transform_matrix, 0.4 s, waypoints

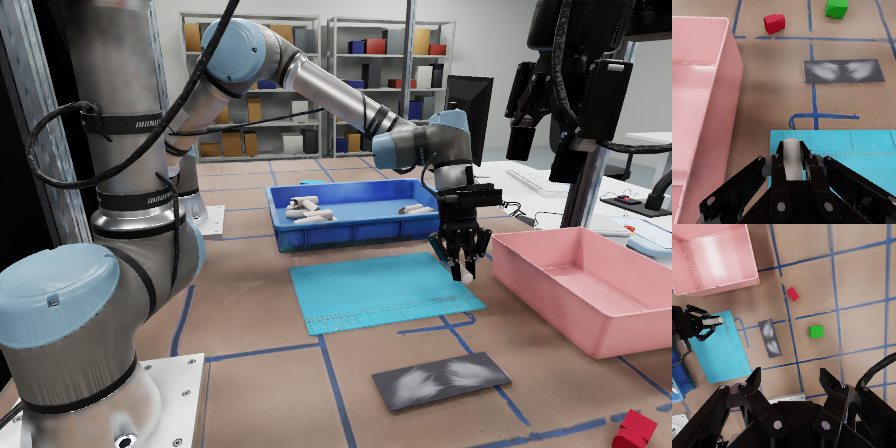R 496 -461 350, -7 1 -100, -21 -98 0, 87. L 615 -182 63, 1 -41 -91, -100 -3 0, 26. Camera 213 -791 448, 20 90 -37, 98 -22 1
right matrix: 0.976 -0.206 -0.071 0.496 -0.206 -0.978 0.015 -0.461 -0.072 0.000 -0.997 0.350; gripper: 0.087
left matrix: 0.030 -0.999 0.009 0.615 -0.912 -0.031 -0.408 -0.182 0.408 0.005 -0.913 0.063; gripper: 0.026

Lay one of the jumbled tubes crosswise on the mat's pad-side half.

right matrix: 0.976 -0.206 -0.071 0.496 -0.205 -0.979 0.015 -0.461 -0.072 0.000 -0.997 0.350
left matrix: 0.028 -1.000 0.007 0.615 -0.913 -0.028 -0.408 -0.182 0.408 0.006 -0.913 0.060; gripper: 0.000
